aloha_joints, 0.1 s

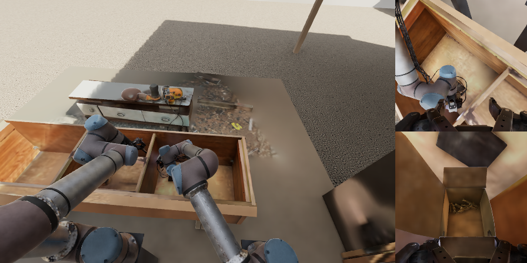R joints 124 -10 50 5 97 -184, 648 237 141, 67 29 -68, -51 85 -14, 77. L joints 84 -98 130 -130 -110 -48, 409 310 542, 10 -35 -93, -65 69 -33, 78. Camera -75 -1 1329, 66 1 -75, 5 -100 3
[1.465, -1.706, 2.274, -2.275, -1.916, -0.845, 0.89, 2.159, -0.181, 0.871, 0.080, 1.701, -3.204, 0.88]

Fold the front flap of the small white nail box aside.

[1.465, -1.706, 2.274, -2.275, -1.916, -0.845, 0.88, 2.150, -0.195, 0.968, -0.077, 1.702, -3.154, 0.87]
